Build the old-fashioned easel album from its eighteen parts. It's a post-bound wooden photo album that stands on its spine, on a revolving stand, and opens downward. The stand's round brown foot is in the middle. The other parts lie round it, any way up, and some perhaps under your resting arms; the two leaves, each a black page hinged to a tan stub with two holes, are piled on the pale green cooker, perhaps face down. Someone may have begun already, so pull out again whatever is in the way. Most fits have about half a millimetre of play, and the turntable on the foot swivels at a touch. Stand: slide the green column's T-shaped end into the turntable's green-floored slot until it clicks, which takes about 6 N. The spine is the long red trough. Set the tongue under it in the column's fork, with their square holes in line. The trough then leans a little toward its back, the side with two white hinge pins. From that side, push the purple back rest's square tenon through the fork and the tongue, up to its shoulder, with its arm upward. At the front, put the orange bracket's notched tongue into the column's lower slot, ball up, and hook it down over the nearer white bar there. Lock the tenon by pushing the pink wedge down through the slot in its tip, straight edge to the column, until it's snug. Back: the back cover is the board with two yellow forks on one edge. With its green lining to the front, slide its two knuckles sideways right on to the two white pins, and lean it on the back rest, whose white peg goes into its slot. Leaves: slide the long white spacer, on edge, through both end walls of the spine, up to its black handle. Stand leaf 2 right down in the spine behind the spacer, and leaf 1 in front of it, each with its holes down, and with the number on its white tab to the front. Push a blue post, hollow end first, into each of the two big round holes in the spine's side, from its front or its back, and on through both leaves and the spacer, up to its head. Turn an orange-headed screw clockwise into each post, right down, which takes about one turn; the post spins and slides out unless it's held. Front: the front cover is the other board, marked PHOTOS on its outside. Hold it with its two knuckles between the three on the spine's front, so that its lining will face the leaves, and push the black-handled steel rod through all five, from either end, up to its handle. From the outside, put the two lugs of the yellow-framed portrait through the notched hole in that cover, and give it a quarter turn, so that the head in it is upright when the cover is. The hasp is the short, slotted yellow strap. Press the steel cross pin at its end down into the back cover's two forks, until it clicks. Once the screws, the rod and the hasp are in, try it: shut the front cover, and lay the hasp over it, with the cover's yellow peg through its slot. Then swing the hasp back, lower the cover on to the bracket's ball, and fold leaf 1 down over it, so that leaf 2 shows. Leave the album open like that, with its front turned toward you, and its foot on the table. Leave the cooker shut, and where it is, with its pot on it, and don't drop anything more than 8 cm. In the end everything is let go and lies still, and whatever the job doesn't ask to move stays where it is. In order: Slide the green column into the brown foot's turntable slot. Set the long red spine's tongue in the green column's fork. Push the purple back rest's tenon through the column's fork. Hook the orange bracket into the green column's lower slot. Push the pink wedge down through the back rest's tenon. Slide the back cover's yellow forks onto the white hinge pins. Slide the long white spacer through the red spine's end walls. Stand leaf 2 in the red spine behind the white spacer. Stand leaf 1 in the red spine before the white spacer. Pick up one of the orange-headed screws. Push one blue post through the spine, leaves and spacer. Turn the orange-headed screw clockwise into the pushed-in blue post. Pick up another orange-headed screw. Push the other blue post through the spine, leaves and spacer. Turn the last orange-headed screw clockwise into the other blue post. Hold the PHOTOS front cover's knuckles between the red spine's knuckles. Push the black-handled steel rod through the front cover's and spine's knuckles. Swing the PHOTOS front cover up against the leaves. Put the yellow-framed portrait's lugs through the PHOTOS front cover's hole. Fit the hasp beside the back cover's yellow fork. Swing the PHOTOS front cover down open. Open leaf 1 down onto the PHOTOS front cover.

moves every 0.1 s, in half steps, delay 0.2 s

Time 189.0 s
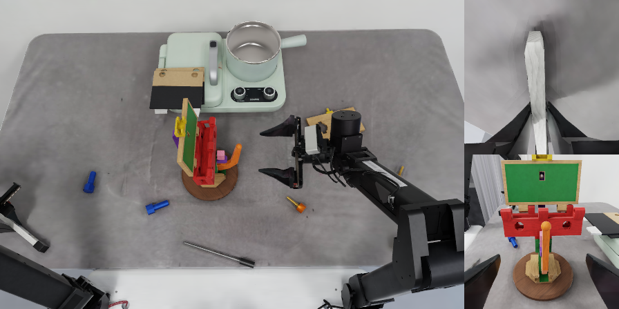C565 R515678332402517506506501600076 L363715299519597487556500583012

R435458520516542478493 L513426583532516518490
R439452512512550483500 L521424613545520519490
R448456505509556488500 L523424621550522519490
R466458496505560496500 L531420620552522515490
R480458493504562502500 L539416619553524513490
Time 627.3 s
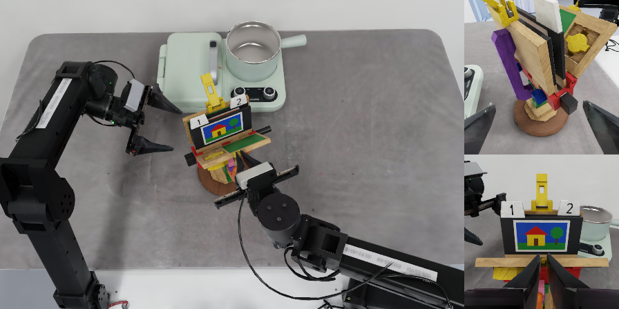C565 R503658320460519589591500541007 L469669342591540487486499401091

R510526480516500508500
R506522485512500506500
R506520488511500504500
R504518489509500505500
R504514492508500504500
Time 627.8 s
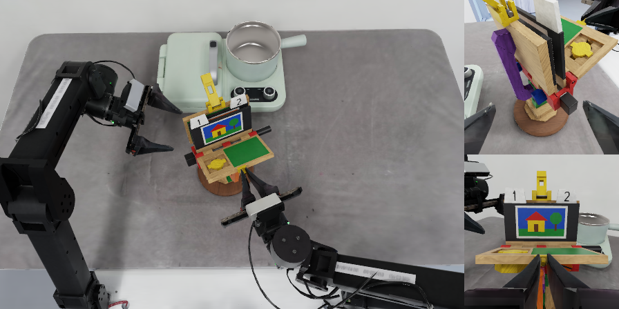C565 R505665315459506591591500541007 L469669342591540487486499401091

R504512492507500502500
R502512493507500502500
R502514493507500502500
R502514493507500502500
R504508495
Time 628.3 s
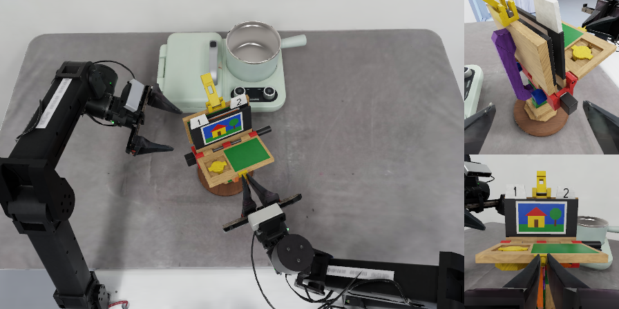C565 R506668314459499591591500541007 L469669342591540487486499401091

R502504496
R503502498
R503502498
R502502496
R503502498
